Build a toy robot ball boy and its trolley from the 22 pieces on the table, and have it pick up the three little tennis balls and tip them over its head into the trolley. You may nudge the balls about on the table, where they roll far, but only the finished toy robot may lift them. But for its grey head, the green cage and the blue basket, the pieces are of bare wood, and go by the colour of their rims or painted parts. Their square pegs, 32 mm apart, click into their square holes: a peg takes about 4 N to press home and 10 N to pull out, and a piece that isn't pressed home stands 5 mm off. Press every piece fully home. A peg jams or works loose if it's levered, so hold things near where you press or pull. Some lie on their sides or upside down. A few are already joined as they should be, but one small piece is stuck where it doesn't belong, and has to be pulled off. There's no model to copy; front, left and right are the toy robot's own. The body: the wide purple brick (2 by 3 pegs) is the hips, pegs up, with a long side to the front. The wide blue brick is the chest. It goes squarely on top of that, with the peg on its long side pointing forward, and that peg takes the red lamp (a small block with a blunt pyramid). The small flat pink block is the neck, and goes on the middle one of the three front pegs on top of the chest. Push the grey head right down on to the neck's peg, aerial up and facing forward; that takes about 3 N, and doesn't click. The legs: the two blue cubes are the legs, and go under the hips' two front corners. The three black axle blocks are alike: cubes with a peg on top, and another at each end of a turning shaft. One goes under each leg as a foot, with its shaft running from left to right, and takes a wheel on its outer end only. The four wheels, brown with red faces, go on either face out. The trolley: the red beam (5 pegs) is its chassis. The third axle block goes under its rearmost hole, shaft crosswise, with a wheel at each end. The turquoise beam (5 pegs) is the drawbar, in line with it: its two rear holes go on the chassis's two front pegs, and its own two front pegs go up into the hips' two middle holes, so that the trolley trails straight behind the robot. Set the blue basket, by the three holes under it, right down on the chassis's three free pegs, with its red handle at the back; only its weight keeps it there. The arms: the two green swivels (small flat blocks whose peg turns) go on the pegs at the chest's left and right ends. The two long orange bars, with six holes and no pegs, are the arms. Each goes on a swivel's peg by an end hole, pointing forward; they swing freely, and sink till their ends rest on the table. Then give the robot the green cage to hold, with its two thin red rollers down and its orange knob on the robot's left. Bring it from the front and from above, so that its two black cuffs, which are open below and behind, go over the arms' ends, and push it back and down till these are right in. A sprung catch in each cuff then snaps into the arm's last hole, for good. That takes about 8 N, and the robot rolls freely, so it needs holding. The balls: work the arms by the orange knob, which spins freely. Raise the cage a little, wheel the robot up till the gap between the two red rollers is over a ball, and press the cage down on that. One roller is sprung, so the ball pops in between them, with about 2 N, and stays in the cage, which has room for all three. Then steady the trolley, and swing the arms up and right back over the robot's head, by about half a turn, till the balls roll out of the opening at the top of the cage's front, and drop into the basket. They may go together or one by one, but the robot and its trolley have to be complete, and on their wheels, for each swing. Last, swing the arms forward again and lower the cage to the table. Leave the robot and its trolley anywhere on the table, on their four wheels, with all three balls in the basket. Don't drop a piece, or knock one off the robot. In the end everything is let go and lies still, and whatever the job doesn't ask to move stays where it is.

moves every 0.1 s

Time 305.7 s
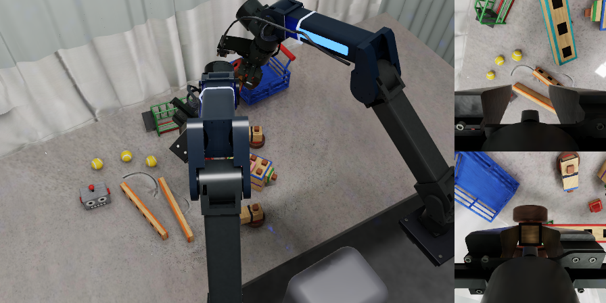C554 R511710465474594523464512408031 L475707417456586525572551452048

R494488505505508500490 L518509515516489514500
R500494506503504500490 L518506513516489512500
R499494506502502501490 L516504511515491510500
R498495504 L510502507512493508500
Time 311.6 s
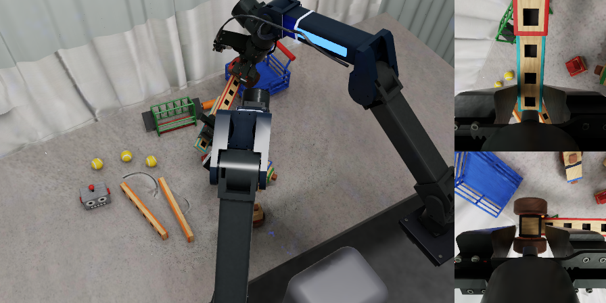C554 R510708466474593527459515410045 L481720427436565540566574485031

R507476494 L499497501
R504464493503501503534
R501461492505501505534
R500470494504501505520
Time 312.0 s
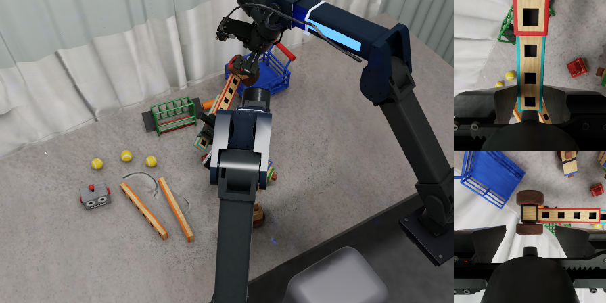C554 R510695464470590531459517411078 L481719427435565540565574486031

R497470495505501507500 L498499499
R496468493506501509500 L495499498
R494467493507501509500 L494499498499500500490
R493473491506501510500 L481494496497501499490
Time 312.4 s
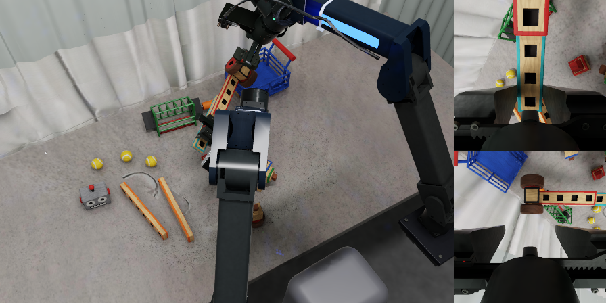C554 R509684461462584538456519412079 L480719426435565539566574485031

R494483488504502509500 L470490494495501499490
R495486488503502508500 L468490493494502498490
R495493485502501507500 L467492490494502498490
R498501482500501506500 L471493489493504497490
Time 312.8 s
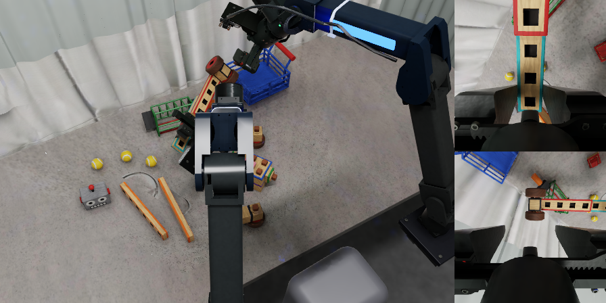C554 R508681455455580540454518413079 L467715423436568535566572481031

R498505482499501506500 L470492490494504498490
R499509479498502506500 L470488490494504498490
R500512476498502506500 L472485489493504498490
R500511479498501505500 L477485491494504498490
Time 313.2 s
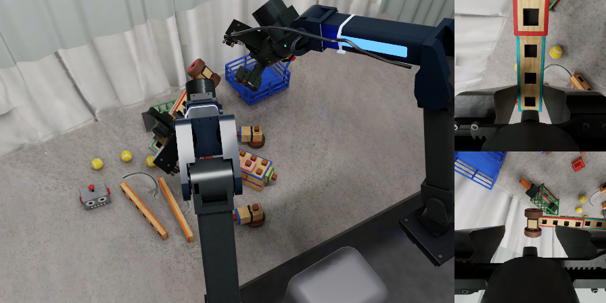C554 R508687445452579538453513413079 L454710419437571531567570475031

R502511478499501505500 L482479493493506498490
R505513475498502506500 L486472494493508498490
R504511478498502505500 L490475496494507498490
R506512479498501505500 L494479494493507499490
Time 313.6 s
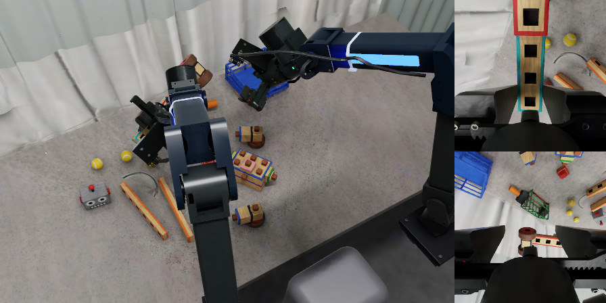C554 R511693436449578536451509413079 L448701417439573529565568466031

R509514476498501505500 L497482490490509499490
R508513477498501505500 L497482490491509499490
R507514478499501505500 L497487488491510500490
R509517478499501505500 L498494485490512500490
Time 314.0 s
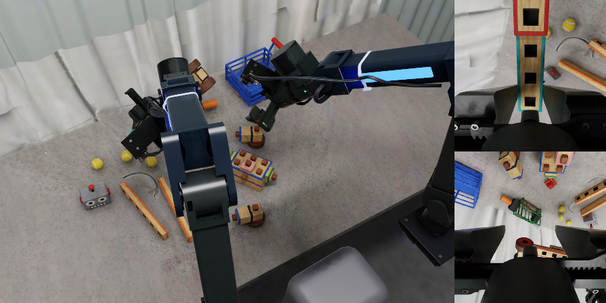C554 R515700426446577534451504413079 L447695413441576527560564452031

R509516480498502504500 L499498485490511500490
R506519484499502505500 L498500484490512500490
R505524486499501505500 L499501483490513501490
R504523490499501504500 L499501486492511501490
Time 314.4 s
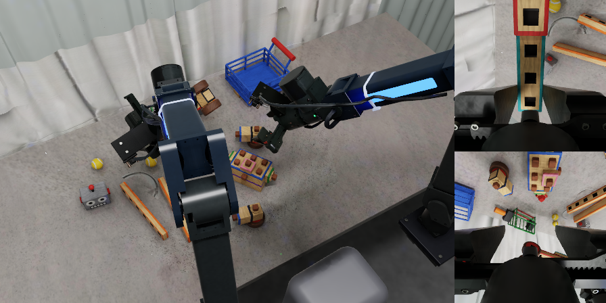C554 R519710419444576533450500413079 L446695406442578524551558436031

R503524492500501504500 L499500490494510500490
R503528492501501504500 L499500490494509500490
R503525493500501503500 L500500491495508500490
R505523493501501504500 L502501497498505499490
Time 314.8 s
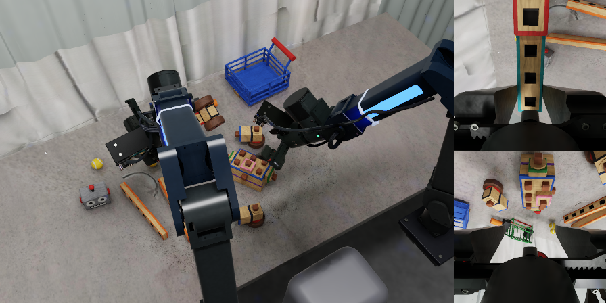C554 R521721415442575532450499413079 L446696402443579523545553428031

R507524492501501505500 L502500501500503498490
R507522492500501504500 L501500502
R505516494500501504500 L501500502
R504513495501500504500 L502500502
